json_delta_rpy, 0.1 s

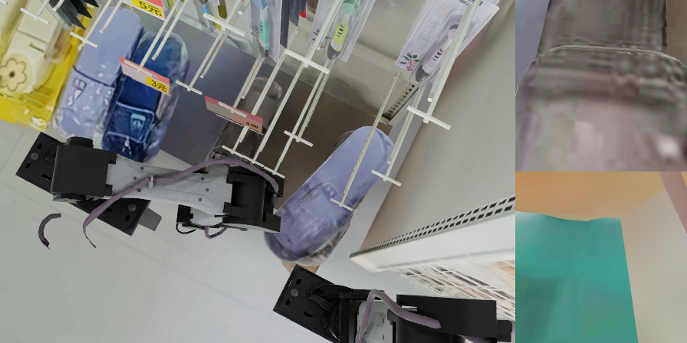R 267 -514 797, 83 -2 -56, -4 -100 -2, 94. L 166 96 65, 63 9 -77, 10 -99 -3, 76. Camera -11 -84 1477, 16 8 -98, 46 -89 0

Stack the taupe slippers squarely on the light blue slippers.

{"left": {"position": {"x": -3.1, "y": 3.3, "z": 16.5}, "rotation": {"roll": 0.4, "pitch": 0.5, "yaw": 1.3}, "grip": 0.65}}
